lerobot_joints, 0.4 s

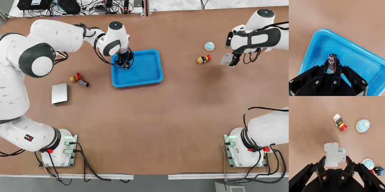R joints 5 2 -5 -143 0 145 -68, 467 -516 107, 0 0 -100, 94 -34 0, 77. L joints -26 35 -12 -108 10 141 -77, 506 153 31, -1 1 -100, 56 -83 -1, 33. Camera -144 -28 1029, 38 5 -92, 0 -100 -6
{"right_j1.pos": 5.3, "right_j2.pos": 1.7, "right_j3.pos": -4.5, "right_j4.pos": -143.3, "right_j5.pos": -0.2, "right_j6.pos": 144.8, "right_j7.pos": -68.3, "right_grip.pos": 88, "left_j1.pos": -26.3, "left_j2.pos": 34.6, "left_j3.pos": -11.7, "left_j4.pos": -108.2, "left_j5.pos": 10.5, "left_j6.pos": 141.0, "left_j7.pos": -77.4, "left_grip.pos": 37}

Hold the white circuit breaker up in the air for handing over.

{"right_j1.pos": 5.3, "right_j2.pos": 1.7, "right_j3.pos": -4.5, "right_j4.pos": -143.4, "right_j5.pos": -0.2, "right_j6.pos": 144.9, "right_j7.pos": -68.3, "right_grip.pos": 42, "left_j1.pos": -26.6, "left_j2.pos": 36.4, "left_j3.pos": -11.4, "left_j4.pos": -106.6, "left_j5.pos": 10.8, "left_j6.pos": 142.0, "left_j7.pos": -77.7, "left_grip.pos": 0}
